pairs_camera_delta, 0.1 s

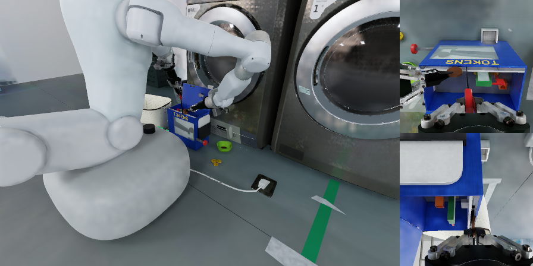R -80 -138 1197, -68 14 72, -64 38 -67, 4. L -118 -230 1177, 28 71 64, -77 -23 59, 12. Camera 728, 0 -87 -49

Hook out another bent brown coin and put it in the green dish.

R: position x=+33 y=-6 z=-32 rotation rx=-2.0 ry=+0.8 rz=-1.5 grip=-4 | L: position x=+0 y=+0 z=+0 rotation rx=+0.0 ry=+0.0 rz=+0.0 grip=-12
